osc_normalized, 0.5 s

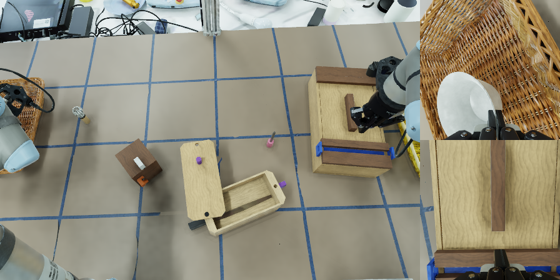R 495 -396 149, 0 0 -100, -13 -99 0, 2. L 590 665 85, 29 52 -81, -38 -71 -59, 4. Camera 174 -3 817, 41 3 -91, -3 -100 -4

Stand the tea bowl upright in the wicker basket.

[0.000, 0.000, 0.000, 0.000, 0.000, 0.000, 0.96, 0.001, 0.004, -0.021, 0.000, 0.000, -0.005, 0.95]
